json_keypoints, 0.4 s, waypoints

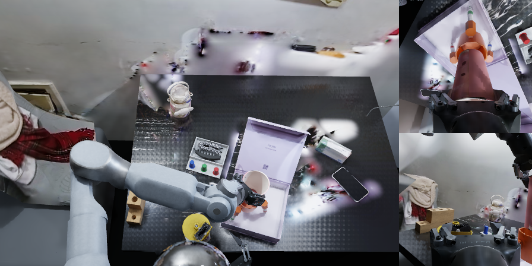R 228 -85 153, 80 60 -2, 59 -79 15, 76. L 391 -194 232, 43 -47 -77, 73 68 -1, 82. Camera -31 -5 1344, 49 0 -87, 3 -100 1
{"right": {"points": [131.8, -157.0, 154.6, 199.4, -47.2, 145.7, 256.4, -123.0, 159.9]}, "left": {"points": [339.0, -137.7, 324.0, 428.0, -160.0, 231.4, 353.4, -229.0, 232.1]}}

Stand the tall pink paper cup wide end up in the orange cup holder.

{"right": {"points": [138.3, -149.7, 111.5, 187.3, -31.7, 92.3, 256.1, -98.2, 98.9]}, "left": {"points": [340.3, -136.6, 323.6, 427.1, -160.8, 231.3, 357.4, -225.5, 231.6]}}
